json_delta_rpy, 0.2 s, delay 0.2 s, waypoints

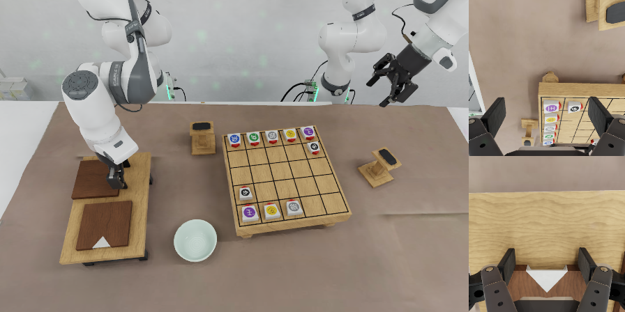R 586 -358 126, 0 -1 -100, 100 9 0, 70. L 374 376 254, 6 -42 -90, 99 17 -1, 87. Camera 1052 -54 873, -59 1 -81, 0 100 2

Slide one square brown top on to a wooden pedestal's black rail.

{"right": {"position": {"x": 0.8, "y": -20.1, "z": 6.1}, "rotation": {"roll": 0.6, "pitch": 0.1, "yaw": 0.9}}, "left": {"position": {"x": 0.0, "y": -0.6, "z": 0.5}, "rotation": {"roll": -0.2, "pitch": -0.2, "yaw": -0.5}, "grip": 1.00}}
